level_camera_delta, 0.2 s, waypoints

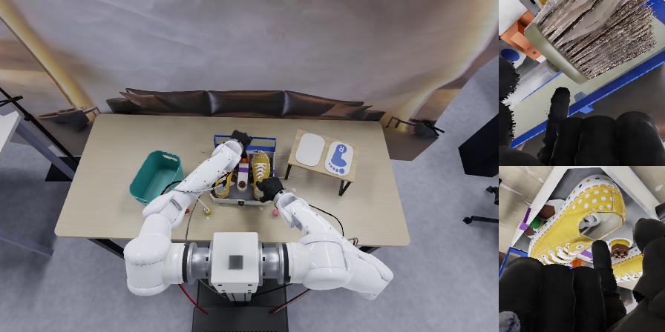R 67 1160 514, -42 91 0, 1 0 -100, 29, tips -45 -127 196, -24 -160 196, -42 -128 96, -29 -131 86, -8 -124 83. L -21 1138 727, 20 98 -1, 6 0 100, 43, tips -26 125 203, -16 175 190, -28 134 93, -16 135 89, 2 128 78. Camera 1279, 1 87 49, 100 -1 0

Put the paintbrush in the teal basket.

R500500500500500500499 L501508500500500500498t500500500
